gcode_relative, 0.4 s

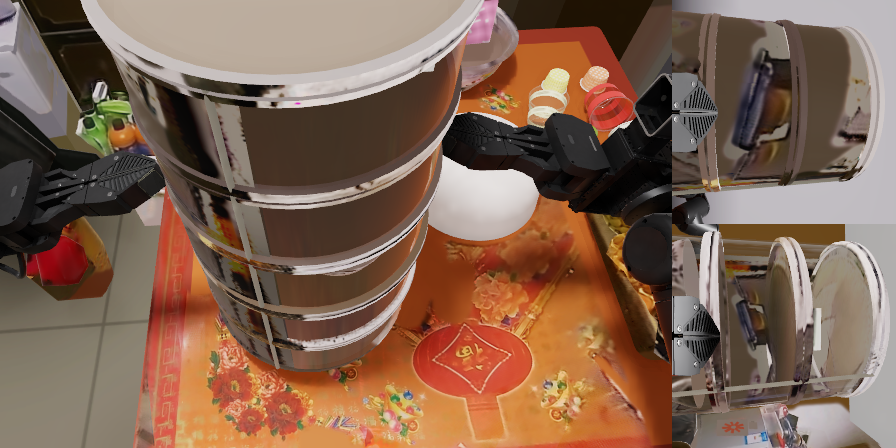R 526 -116 346, 4 96 28, 100 -3 -4, 0. L 495 179 350, 0 -96 28, -100 0 -1, 0. Camera 157 25 762, 54 -4 -84, -8 -100 0

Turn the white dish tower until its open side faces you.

T1 G91 G1 X-2.3 Y-0.1 Z-0.5 A0.1 B-0.3 C0.4 S0.0
T2 G91 G1 X2.6 Y0.0 Z0.0 A0.3 B0.6 C0.4 S0.4
